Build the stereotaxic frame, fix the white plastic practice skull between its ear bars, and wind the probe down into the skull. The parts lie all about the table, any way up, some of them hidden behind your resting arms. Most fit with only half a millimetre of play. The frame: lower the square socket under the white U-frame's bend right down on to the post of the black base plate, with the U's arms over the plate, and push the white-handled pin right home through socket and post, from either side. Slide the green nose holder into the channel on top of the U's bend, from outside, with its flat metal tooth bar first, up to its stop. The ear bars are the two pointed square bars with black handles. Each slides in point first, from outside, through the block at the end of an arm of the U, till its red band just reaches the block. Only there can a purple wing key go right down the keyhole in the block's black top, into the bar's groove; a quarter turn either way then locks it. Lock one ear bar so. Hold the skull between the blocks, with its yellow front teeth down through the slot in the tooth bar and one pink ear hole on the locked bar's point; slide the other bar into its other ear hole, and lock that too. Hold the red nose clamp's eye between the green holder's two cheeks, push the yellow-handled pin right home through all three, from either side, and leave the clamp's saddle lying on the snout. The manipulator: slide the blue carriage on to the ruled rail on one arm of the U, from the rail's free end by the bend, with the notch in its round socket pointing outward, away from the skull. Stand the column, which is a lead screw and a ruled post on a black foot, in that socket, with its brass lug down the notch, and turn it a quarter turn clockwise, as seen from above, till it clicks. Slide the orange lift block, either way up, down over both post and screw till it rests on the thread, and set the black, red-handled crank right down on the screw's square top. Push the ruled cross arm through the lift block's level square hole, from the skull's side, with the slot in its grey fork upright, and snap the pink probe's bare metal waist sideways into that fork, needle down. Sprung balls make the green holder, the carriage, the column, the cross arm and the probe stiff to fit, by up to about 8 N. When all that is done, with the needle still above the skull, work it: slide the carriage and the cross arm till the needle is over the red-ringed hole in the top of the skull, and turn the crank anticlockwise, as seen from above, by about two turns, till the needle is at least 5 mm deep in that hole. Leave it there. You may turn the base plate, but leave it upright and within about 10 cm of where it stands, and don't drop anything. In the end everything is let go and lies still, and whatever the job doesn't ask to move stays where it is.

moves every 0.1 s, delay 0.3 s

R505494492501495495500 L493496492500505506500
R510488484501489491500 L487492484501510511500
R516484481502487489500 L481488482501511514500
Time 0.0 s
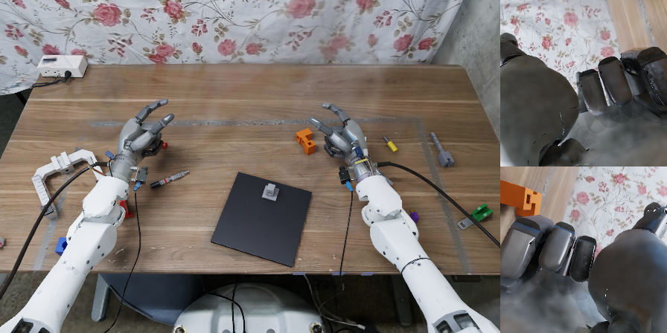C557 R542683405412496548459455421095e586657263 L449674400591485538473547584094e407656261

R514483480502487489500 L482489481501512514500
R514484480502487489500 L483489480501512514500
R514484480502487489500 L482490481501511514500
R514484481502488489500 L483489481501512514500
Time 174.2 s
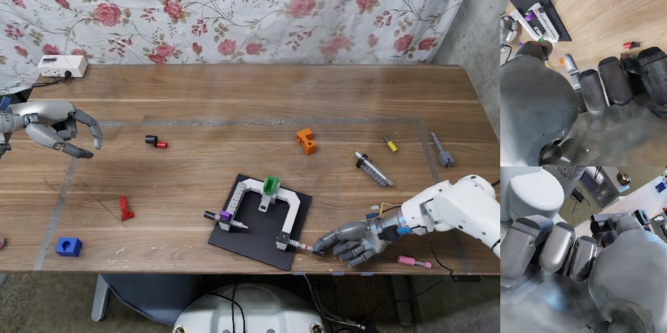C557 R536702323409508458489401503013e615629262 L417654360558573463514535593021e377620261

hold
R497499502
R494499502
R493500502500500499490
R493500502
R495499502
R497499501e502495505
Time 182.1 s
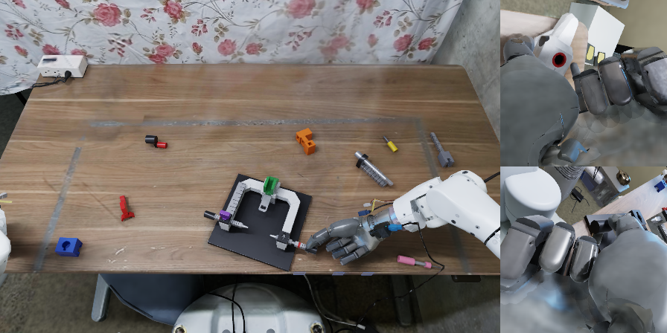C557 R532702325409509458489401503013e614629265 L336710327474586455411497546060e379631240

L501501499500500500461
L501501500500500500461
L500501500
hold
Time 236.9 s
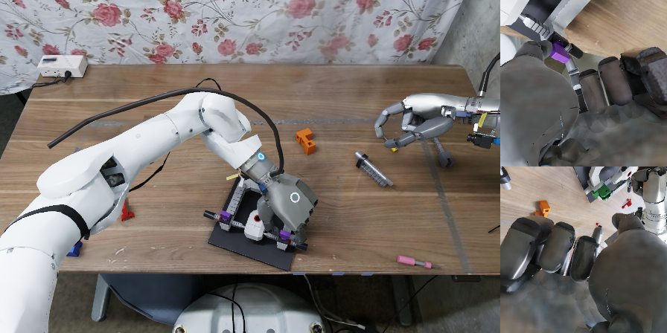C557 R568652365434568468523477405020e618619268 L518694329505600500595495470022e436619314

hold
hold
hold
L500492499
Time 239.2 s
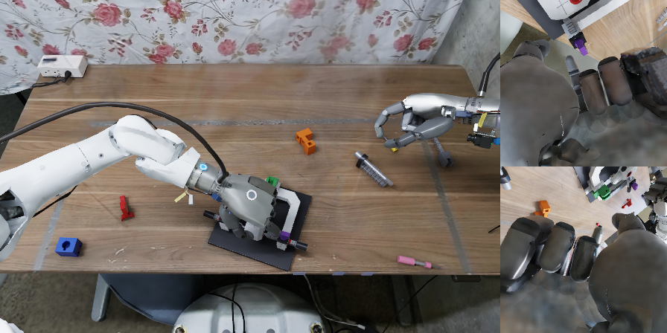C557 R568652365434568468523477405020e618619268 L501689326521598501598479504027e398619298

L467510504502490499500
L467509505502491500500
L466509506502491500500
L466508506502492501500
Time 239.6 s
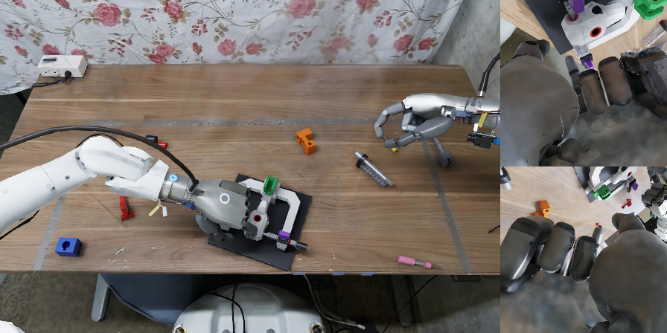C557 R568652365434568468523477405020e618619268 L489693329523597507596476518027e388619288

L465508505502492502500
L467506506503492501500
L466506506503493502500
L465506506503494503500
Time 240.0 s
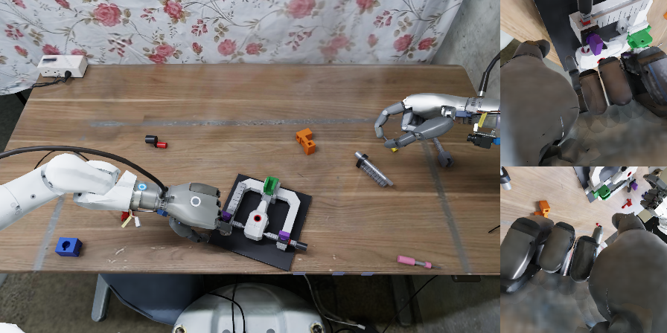C557 R568652365434568468523477405020e618619268 L475696331520597512593477528027e381616278

L465504507503494503500
L465503506503494503500
L465503506503495504500
L465502507503495504500
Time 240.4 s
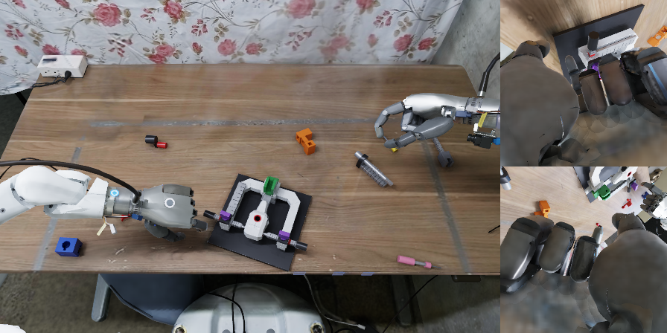C557 R568652365434568468523477405020e618619268 L460699334515597518591479536027e377611271

L465500508504495504500
L463500509504496505500
L465499509504496506500
L465497511504497506500
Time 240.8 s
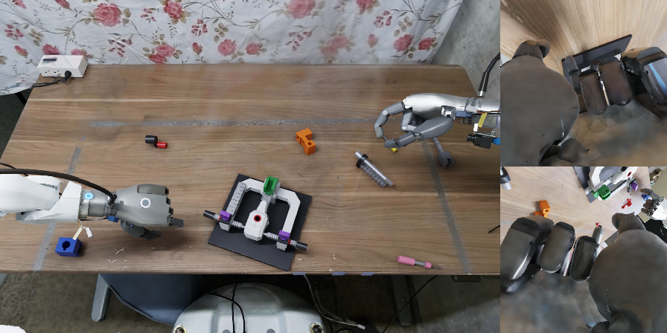C557 R568652365434568468523477405020e618619268 L446700336508597524589482541027e374607265

L465495512504498506500
L468494512504498506500
L479495509503498504500
L485495509503499503500
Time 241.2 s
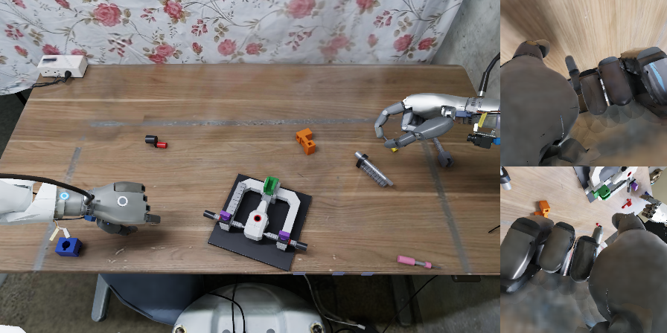C557 R568652365434568468523477405020e618619268 L432699339499596529589488544027e372603261

L485495511503499503500
L485494512502499503500
L488496508501500503500
L492496508
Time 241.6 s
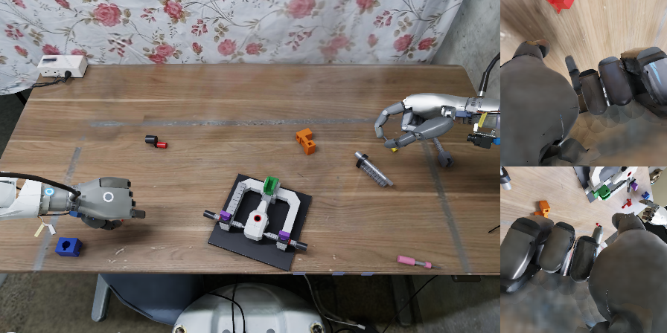C557 R568652365434568468523477405020e618619268 L424698343493594532589491545027e372603260

L494496507502500501500
L494497506
L494498505501500502500
L494498506
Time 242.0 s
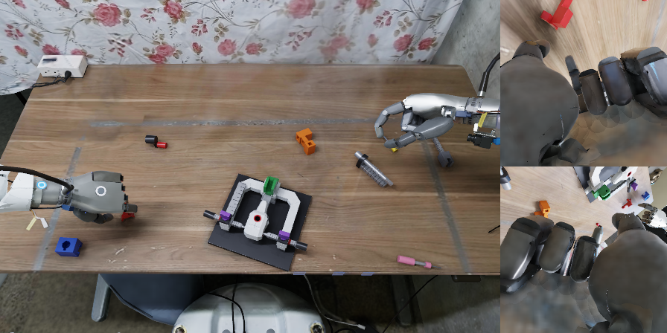C557 R568652365434568468523477405020e618619268 L420696345491594533589493545027e372603260

L495497506501500501500
L497498504
L499499502
hold
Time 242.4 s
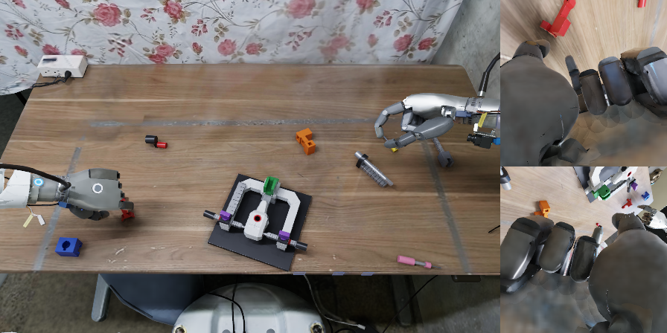C557 R568652365434568468523477405020e618619268 L417696347489593534589495545027e372603261

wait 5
L502509505501501499500
L503518510
L503522511500501498500
L502520509499501497500
L500514508
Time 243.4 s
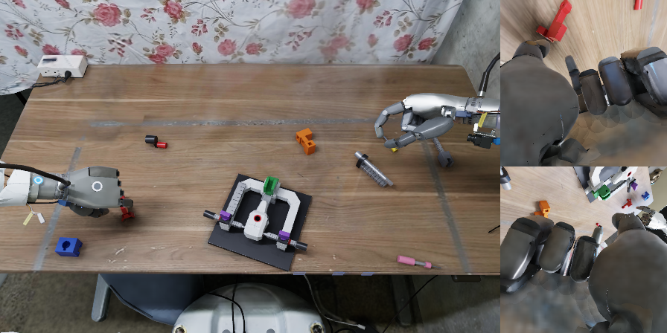C557 R568652365434568468523477405020e618619268 L418699350489593536590493544027e373605262

L500512506500500499500
L500511504
L501510503500501499500
L500509502e504512503
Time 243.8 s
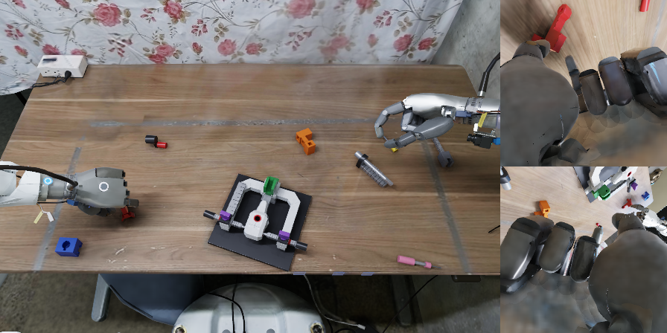C557 R568652365434568468523477405020e618619268 L418705353492593536590491542027e375611267

L500508502e504511502
L500506502
L500505502
L500507501
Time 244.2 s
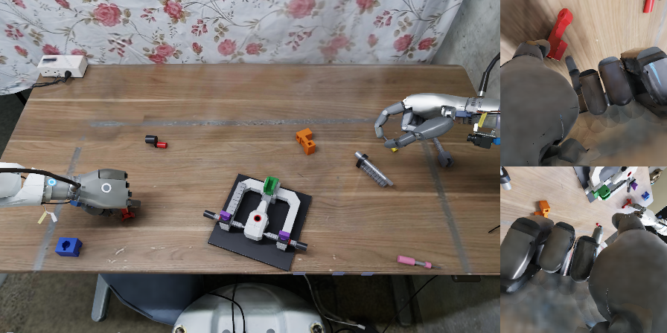C557 R568652365434568468523477405020e618619268 L418708354494593536591490541027e377614269

L500505500
L500503499
L500501499500500500474
L500501499500500500474
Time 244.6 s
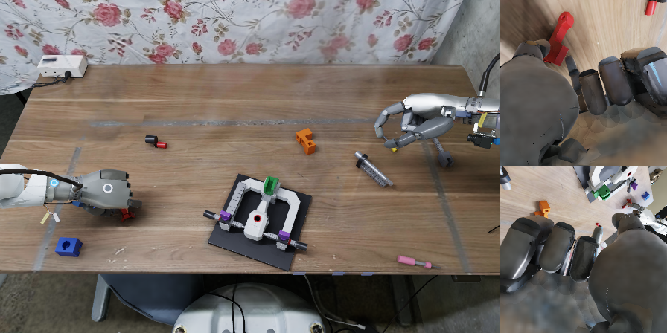C557 R568652365434568468523477405020e618619268 L418710355494593536590490541027e377616269

L500501498499500500494
L500501498499500500494
L500501499500500500494
hold
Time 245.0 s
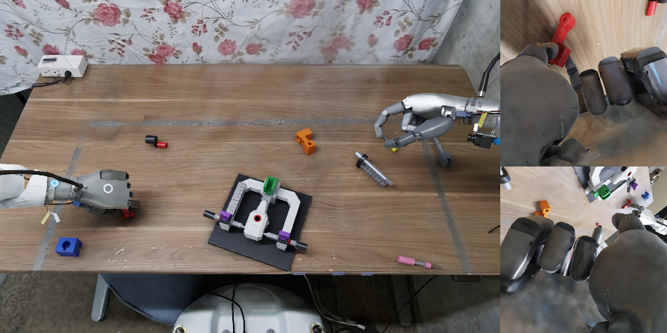C557 R568652365434568468523477405020e618619268 L418710355494593536590490541008e378616269

hold
hold
hold
L499497499
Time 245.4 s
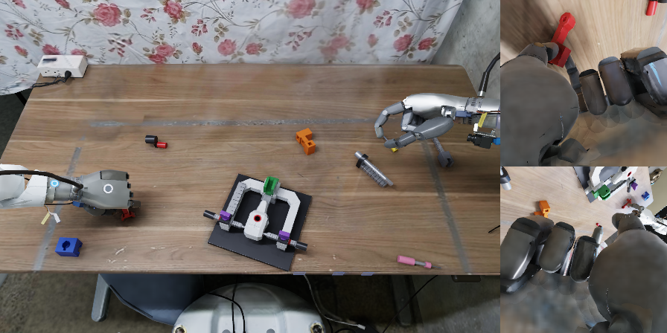C557 R568652365434568468523477405020e618619268 L418710355494593536590490541008e377616269

L499493499
L500484501
L500476503
L500464505
L500457504
L500471505
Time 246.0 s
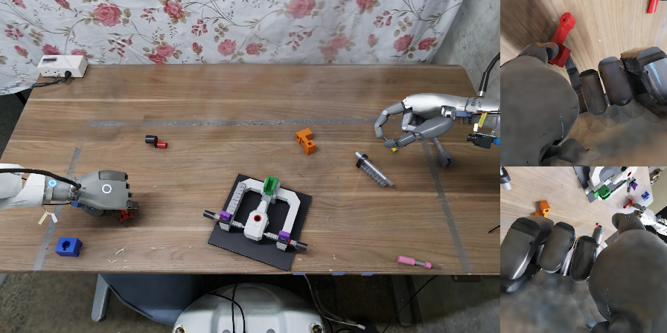C557 R568652365434568468523477405020e618619268 L418706354494594535590490542008e376613268

L500488505
L500498502
L500498502
L500498502
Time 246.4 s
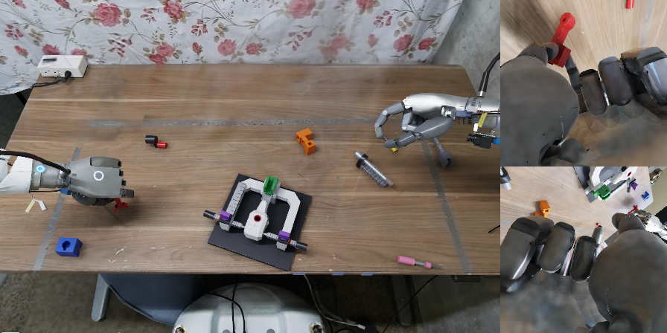C557 R568652365434568468523477405020e618619268 L418696354494593536590490542008e375609267

L500498502
L500498502
L500498502
L500499502
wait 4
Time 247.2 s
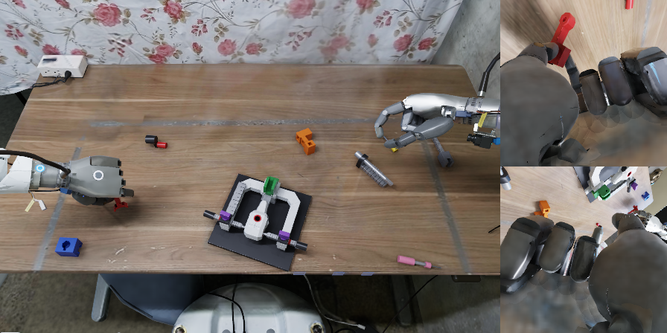C557 R568652365434568468523477405020e619619267 L418696355494593536590490541008e375609267

R507509506499507502507
R513517513497514504507
R515524513495517505500
R515523512496517504500
R515523511496517502500
R514523512496518501500e500509480
R513523512497517501500e499512481
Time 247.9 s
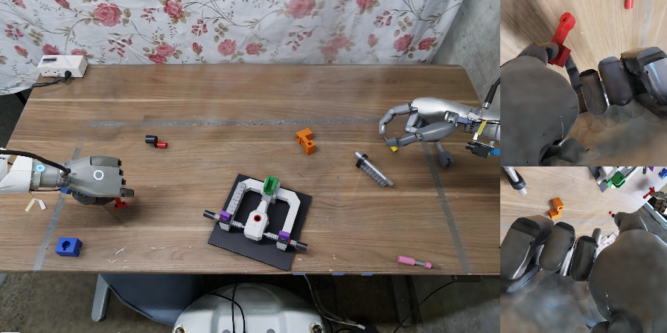C557 R574659371424562481503474403026e619620262 L418696355494593536590490541008e375609267

R513520513498517501500
R514520513498518498500
R513522512497517497500
R512522511497516496500e497511489
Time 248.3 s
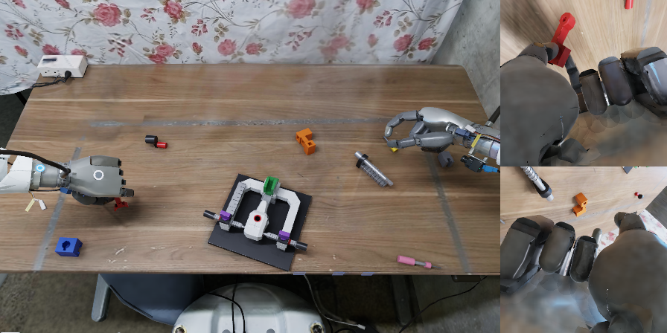C557 R580668378421561499478471407026e620622255 L418696355494593536590490541008e375609267

R513522512498517496500e495514491
R511519513499517496500
R512520513499516494500
R510521513499515493500
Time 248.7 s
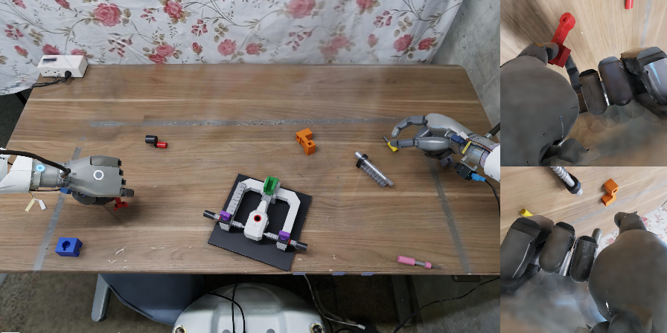C557 R587677384427566517453470417026e619625251 L418696355494593536590490541008e375609267

R509523513499515492500
R509521514499514492500
R508521513499514492500
R509521514500514490500
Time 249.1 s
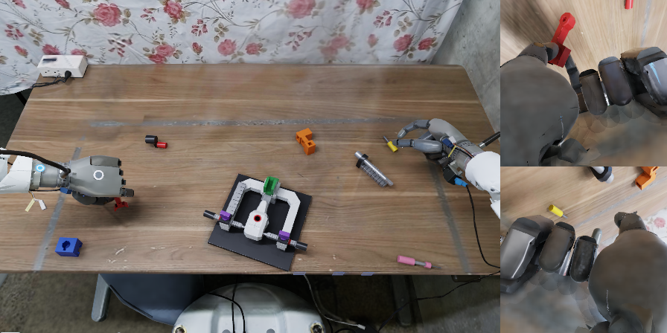C557 R594685390440573533432476431026e617629251 L418696355494593536590490541008e375609267

R508521514500513490500
R501514508499507495500
R502512507499506495500
R509512509500508492500
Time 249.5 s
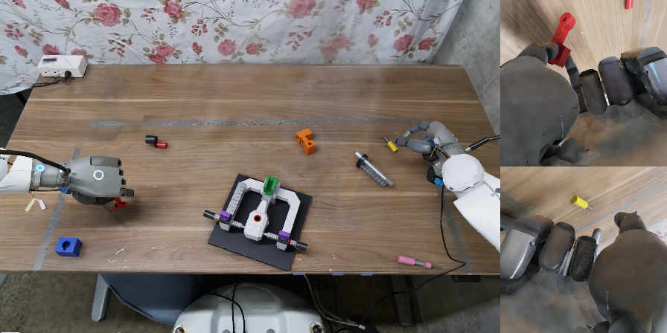C557 R599693396460580544416487447026e613635256 L418696355494593536590490541008e375609267

R505515508500508493500
R501511504500504496500
R501508504500503497500
R504507505500504496500
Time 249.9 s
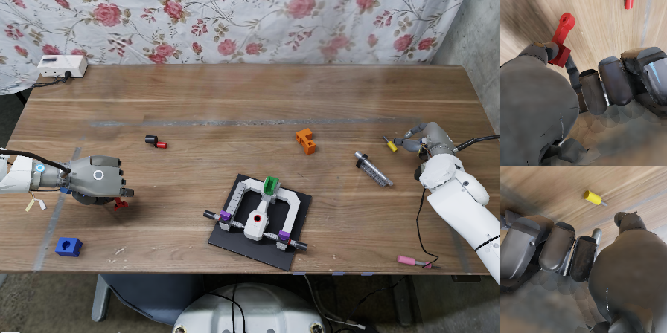C557 R602697399472583548410495456026e608640261 L418696355494593536590490541008e375609267

R502508504500504497500
R502508503500503497500
R503507503499503496500
R502507503499503496500
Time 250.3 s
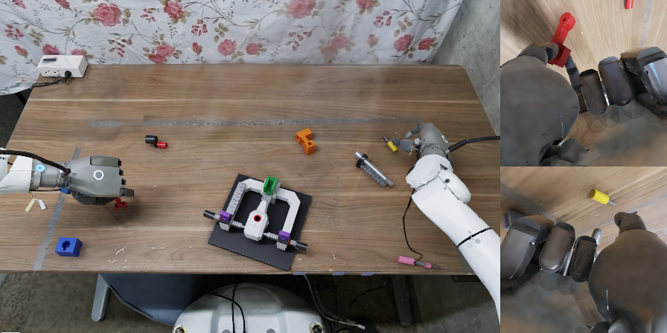C557 R603700401478584549408500460026e604643265 L418696355494593536590490541008e375609267

R501506504500503497500
R501505502
R500503500
hold
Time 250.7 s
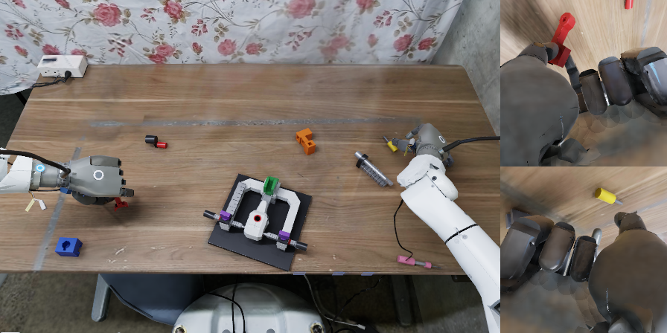C557 R605702402485585550407505464026e602644267 L418696355494593536590490541008e375609267

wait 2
R498511504499501501500
R497520507
R497518506
R500514504499501501500
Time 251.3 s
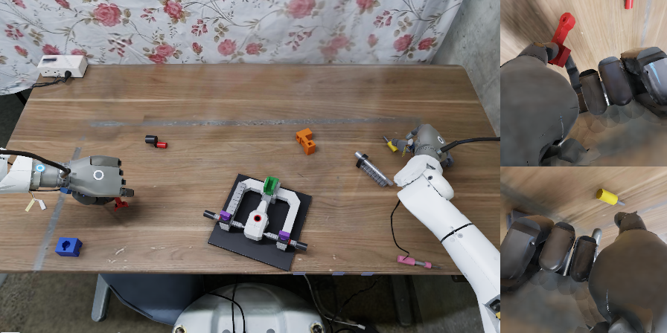C557 R605704403486585550406504465026e600645269 L418696355494593536590490541008e375609267

R500512505
R498512505
R499510503499500501500
R499506502
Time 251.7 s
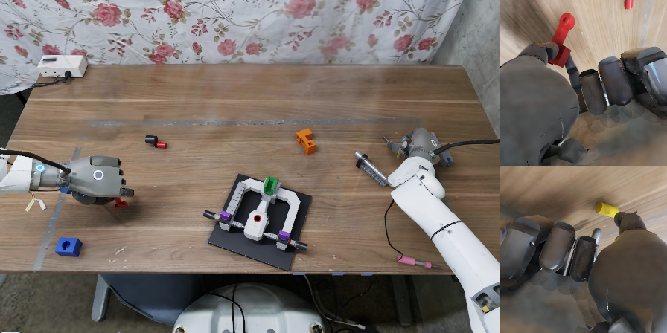C557 R604710405485586549406503466026e597647271 L418696355494593536590490541008e375609267

R499504502
R497506503
R498507502
R499505502
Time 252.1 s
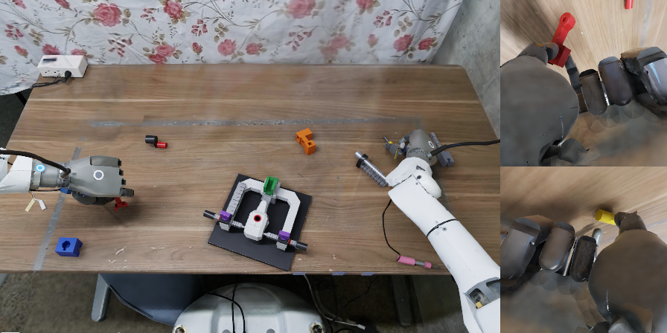C557 R604713406484586549406502466026e595647273 L418696355494593536590490541008e375609267

R500504502
R499503502
R499503501
R498502500
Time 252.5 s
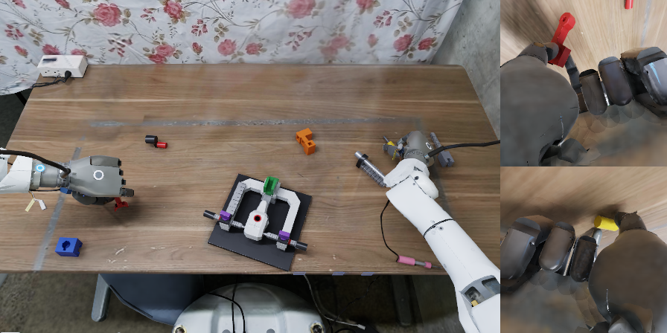C557 R604715407484586548406502466026e594647274 L418696355494593536590490541008e375609267

R498502500
R498502499500500500473
R498502499499500500473
R500502499499500500491
